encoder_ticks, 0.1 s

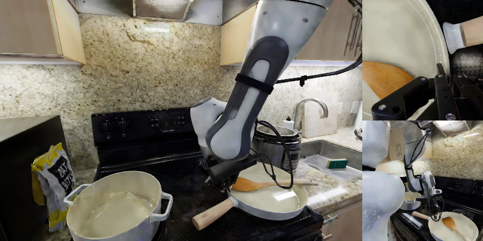R joints 20 17 -11 -140 -24 148 44, 443 30 33, -9 -28 -96, 21 93 -29, 7. Camera 99 379 424, 87 -43 -25, -45 -89 -2
2278,2236,1921,451,1776,3731,2553,7

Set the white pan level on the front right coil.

2278,2234,1917,445,1765,3748,2557,0
